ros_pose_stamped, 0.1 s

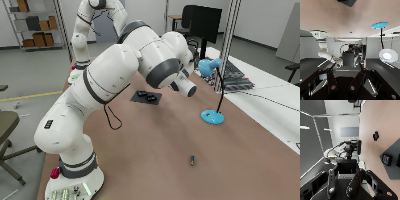R 463 2 254, -28 96 1, 0 0 -100, 64. L 463 62 256, 1 -100 0, 100 1 0, 78. Camera 125 -1041 694, 24 82 -53, 96 -28 0
right_pose: {position: {x: 0.4632, y: 0.0019, z: 0.2542}, orientation: {x: -0.698, y: -0.098, z: 0.100, w: 0.702}}
right_gripper: {position: 0.0639}
left_pose: {position: {x: 0.4626, y: 0.0619, z: 0.2557}, orientation: {x: 0.496, y: 0.502, z: -0.499, w: 0.503}}
left_gripper: {position: 0.0781}

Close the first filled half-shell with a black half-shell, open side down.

right_pose: {position: {x: 0.4638, y: 0.0016, z: 0.2545}, orientation: {x: -0.698, y: -0.097, z: 0.097, w: 0.703}}
right_gripper: {position: 0.0236}
left_pose: {position: {x: 0.4615, y: 0.0579, z: 0.2553}, orientation: {x: 0.496, y: 0.502, z: -0.499, w: 0.503}}
left_gripper: {position: 0.0784}
